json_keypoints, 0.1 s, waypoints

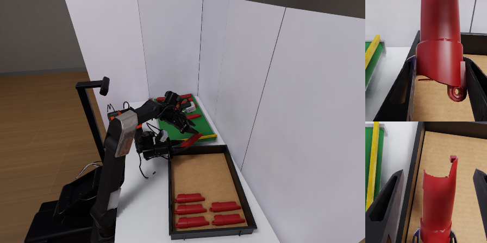R 430 -113 223, 81 -1 -59, -1 -100 0, 57. L 377 -114 130, 100 -2 6, -2 -100 1, 40. Camera 220 -787 781, 17 79 -59, 98 -22 0
{"right": {"points": [332.6, -111.5, 293.1, 430.1, -74.1, 222.6, 429.3, -151.4, 222.8]}, "left": {"points": [257.5, -111.8, 123.7, 376.6, -144.3, 130.7, 377.9, -84.4, 130.2]}}

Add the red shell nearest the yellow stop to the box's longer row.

{"right": {"points": [333.9, -113.9, 283.6, 431.4, -76.1, 213.2, 430.8, -153.7, 213.5]}, "left": {"points": [258.7, -111.5, 123.9, 378.4, -123.6, 130.9, 378.7, -103.6, 130.7]}}
